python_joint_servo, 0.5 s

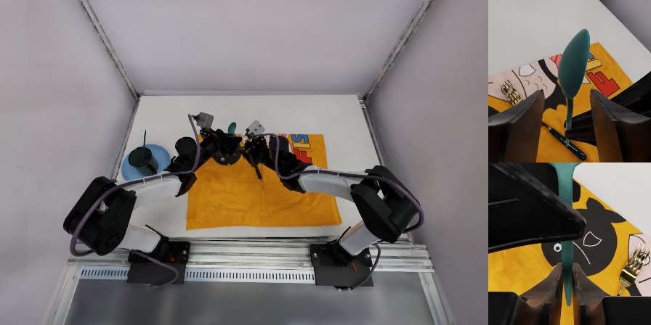R joints 44 93 46 33 -7 -2, 334 32 156, 62 74 -24, 77 -64 0, 8. L joints -29 83 32 51 11 -26, 353 60 205, 77 -64 -2, -58 -70 42, 42. Camera -111 15 850, 49 1 -87, 2 -100 0
right.servo_j([0.765, 1.630, 0.806, 0.577, -0.114, -0.031])
right.gripper.move(0.008)
left.servo_j([-0.502, 1.443, 0.562, 0.892, 0.198, -0.450])
left.gripper.move(0.042)

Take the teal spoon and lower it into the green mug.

right.servo_j([0.764, 1.630, 0.805, 0.570, -0.111, -0.029])
right.gripper.move(0.000)
left.servo_j([-0.502, 1.444, 0.562, 0.892, 0.197, -0.451])
left.gripper.move(0.043)
